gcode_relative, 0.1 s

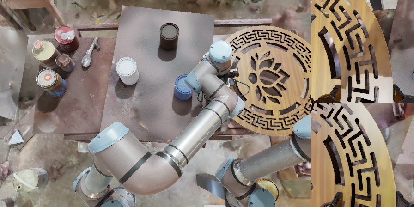R 544 -678 236, 0 34 -94, 0 -94 -34, 88. L 546 -213 208, -1 -32 -95, -1 95 -32, 88. Camera 214 160 1171, 24 -6 -97, -7 -100 4

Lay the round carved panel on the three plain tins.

T1 G91 G1 X2.4 Y9.5 Z6.8
T2 G91 G1 X2.6 Y9.5 Z7.0 A0.0 B0.0 C0.0 S87.2
